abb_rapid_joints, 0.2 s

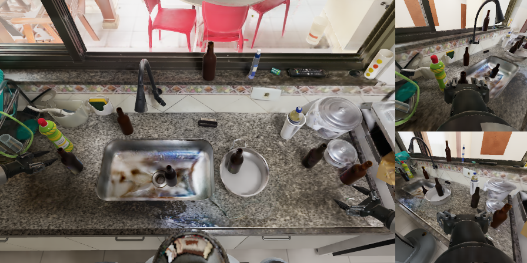R joints -130 36 108 92 40 -22 -75, 301 -581 213, 71 41 -57, 49 -87 -1, 102. L joints 149 -9 -108 -67 -56 10 69, 466 589 205, 65 -50 -57, -61 -79 -1, 54. Camera 0 -4 1151, 52 -2 -85, -1 -100 1
T_ROB_R: MoveAbsJ [-130.0,35.7,108.0,91.6,39.9,-22.2,-75.5], vmax, fine, tool0;
T_ROB_R: g_MoveTo 101.8;
T_ROB_L: MoveAbsJ [148.6,-9.4,-107.8,-67.1,-56.2,9.9,69.1], vmax, fine, tool0;
T_ROB_L: g_MoveTo 54.4;

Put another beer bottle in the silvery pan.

T_ROB_L: MoveAbsJ [148.6,-9.1,-107.6,-66.6,-56.5,9.8,69.2], vmax, fine, tool0;
T_ROB_L: g_MoveTo 54.9;
